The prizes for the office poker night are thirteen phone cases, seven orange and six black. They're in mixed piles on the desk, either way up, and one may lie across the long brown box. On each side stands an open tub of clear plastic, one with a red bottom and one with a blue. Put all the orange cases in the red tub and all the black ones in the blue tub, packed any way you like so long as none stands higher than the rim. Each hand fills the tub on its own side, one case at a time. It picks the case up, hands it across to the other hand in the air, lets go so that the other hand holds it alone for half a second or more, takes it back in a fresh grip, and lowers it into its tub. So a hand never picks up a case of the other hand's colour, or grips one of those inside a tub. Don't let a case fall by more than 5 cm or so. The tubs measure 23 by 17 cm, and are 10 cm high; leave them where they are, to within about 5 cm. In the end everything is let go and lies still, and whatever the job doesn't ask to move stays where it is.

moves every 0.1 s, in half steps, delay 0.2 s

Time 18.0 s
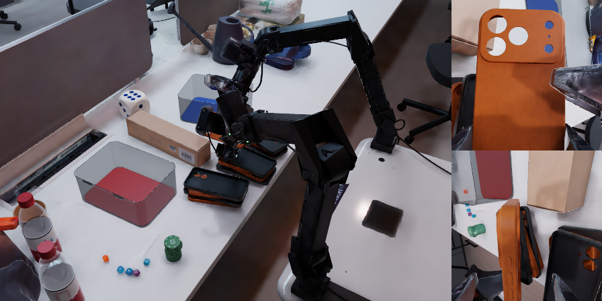C540 R497676501455573448538568562082 L498680490488562577532429562075

R544442535 L469502482486504505490
R533462520 L480502487490504503490
R534464521 L478502486489502502490
R540458527 L472502484489502502490
R545450536497498500500 L466500482488502503490
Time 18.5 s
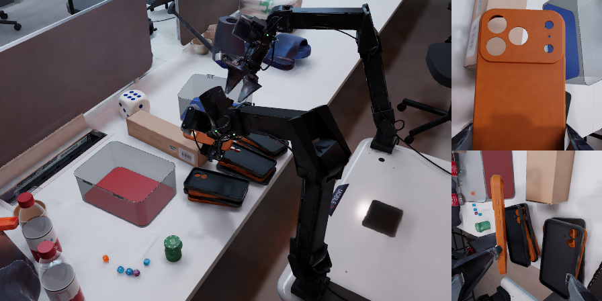C540 R504665510454572448538569562087 L491680486486569571535436569075

R540456530 L457500478484502505490
R534466521 L450500473481502506490
R521482506 L446504469478502506490
R511490496 L446504469478502506490
R506494492 L446504469478502506490
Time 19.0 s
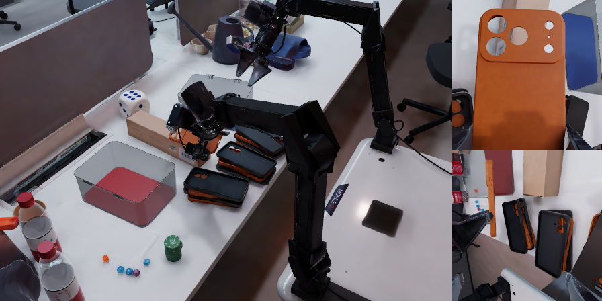C540 R511656519453572449538569562087 L479680481483577562537447576075

R503494492 L447502468477502508490
R503496492 L447502468475502506490
R503496492 L447502468476502505490
R503496492 L445504466478502506490
R503496492 L446504465478502506490
